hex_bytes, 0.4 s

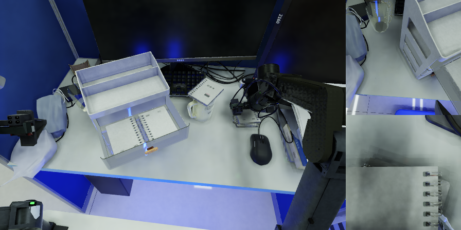R 282 577 481, -4 92 40, 100 0 10, 81. L -308 321 232, 9 70 71, 100 -9 -4, 88. Camera 616, 0 78 62, 100 0 0

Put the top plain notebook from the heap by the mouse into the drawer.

84775C5798147F37D534A800800800800800800002
